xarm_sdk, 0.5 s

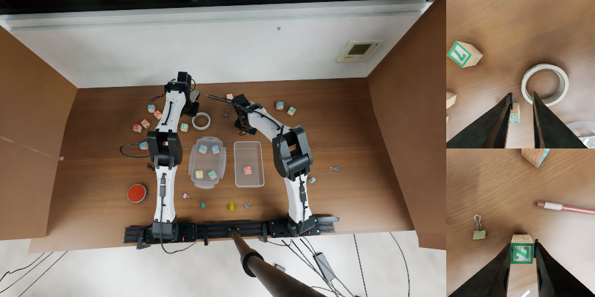R 459 -101 32, 24 -12 -96, -48 -88 -1, 28. L 540 170 59, 16 -6 -98, -32 -95 0, 27. Camera 15 41 918, 36 -2 -93, -5 -100 0
right.set_servo_cartesian([458.9, -100.5, 32.3, -179.4, -15.9, -28.5])
right.set_gripper_position(253)
left.set_servo_cartesian([539.8, 170.3, 58.7, 179.9, -10.0, -18.8])
left.set_gripper_position(238)

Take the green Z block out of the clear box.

right.set_servo_cartesian([459.1, -99.4, 29.9, -179.5, -15.9, -28.3])
right.set_gripper_position(158)
left.set_servo_cartesian([539.8, 170.3, 58.7, 180.0, -10.0, -18.8])
left.set_gripper_position(233)
